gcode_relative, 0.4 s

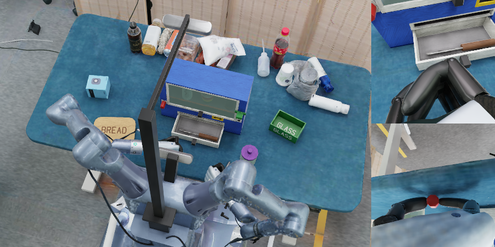R 224 -156 11, 69 -20 -70, 27 96 -1, 16, tips -1 96 113, -14 113 143, -20 78 90, -37 80 83, -54 81 72. L 280 62 69, 74 -10 -66, -20 -98 -8, 23, tips -1 96 119, 19 116 148, 19 79 82, 36 83 73, 54 83 67. Camera -562 -215 1787, 47 13 -87, 26 -96 0

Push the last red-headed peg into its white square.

T1 G91 G1 X0.1 Y0.0 Z9.9 A-0.1 B0.0 C0.1 S0.0
T2 G91 G1 X0.0 Y0.0 Z0.0 A0.0 B0.0 C0.0 S28.8
T2 M100 (index) 0.0 0.9 0.3
